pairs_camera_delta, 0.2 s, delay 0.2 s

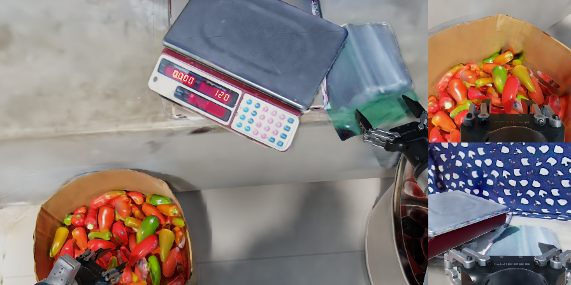R 337 -83 929, -30 -72 62, 95 -29 13, 104. L -229 271 1073, 35 -11 93, 82 52 -24, 52. Camera 1381, 0 -39 -92

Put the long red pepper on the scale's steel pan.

L: position x=+7 y=+19 z=+15 rotation rx=-0.2 ry=-0.1 rz=+1.6 grip=-5
